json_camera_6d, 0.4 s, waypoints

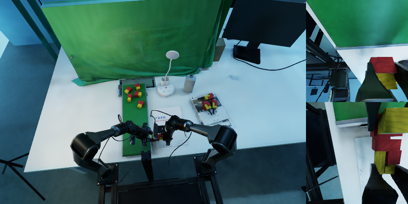R 76 219 1004, -13 52 85, 2 -85 52, 31. L -5 221 999, 62 41 67, 0 -85 52, 38. Camera 1040, -2 -53 -85
{"right": {"position": [0.076, 0.219, 1.004], "rotation": [-0.992, -0.079, -0.100, 0.015, -0.852, 0.524], "gripper": 0.031}, "left": {"position": [-0.005, 0.221, 0.999], "rotation": [-0.781, 0.326, 0.532, -0.002, -0.854, 0.521], "gripper": 0.038}}

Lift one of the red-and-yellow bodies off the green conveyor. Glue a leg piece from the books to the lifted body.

{"right": {"position": [0.013, 0.228, 0.992], "rotation": [-0.987, -0.072, -0.141, -0.009, -0.861, 0.509], "gripper": 0.000}, "left": {"position": [-0.054, 0.236, 0.987], "rotation": [-0.772, 0.358, 0.525, -0.038, -0.851, 0.524], "gripper": 0.000}}
